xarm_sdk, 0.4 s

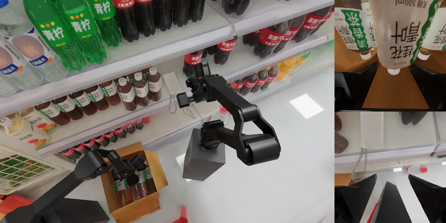R 210 -391 431, 41 -6 -91, -14 -99 0, 74. L 152 32 27, 30 -3 -95, 8 100 0, 72. Camera -142 -92 1083, 46 -21 -86, -42 -91 -1
right.set_servo_cartesian([210.2, -391.4, 431.2, -179.9, -24.6, -7.9])
right.set_gripper_position(731)
left.set_servo_cartesian([151.7, 31.5, 26.5, -179.7, 17.6, 175.7])
left.set_gripper_position(708)

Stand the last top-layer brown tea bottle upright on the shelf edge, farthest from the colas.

right.set_servo_cartesian([210.1, -391.5, 431.1, -180.0, -24.6, -7.9])
left.set_servo_cartesian([152.2, 30.8, 26.6, -180.0, 17.6, 175.6])
left.set_gripper_position(598)
